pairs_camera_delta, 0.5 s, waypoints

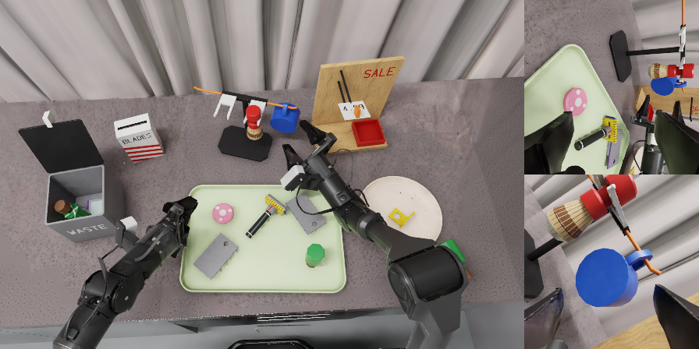R 80 -90 870, -51 -78 35, 45 -59 -67, 79. L -153 88 756, 38 -45 81, 36 -74 -58, 74. Camera 848, -2 -46 -89

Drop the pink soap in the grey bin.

R: position x=+0 y=+0 z=+0 rotation rx=+0.0 ry=+0.0 rz=-0.1 grip=+1 | L: position x=+29 y=+4 z=+46 rotation rx=-15.4 ry=-19.4 rz=+27.2 grip=+1
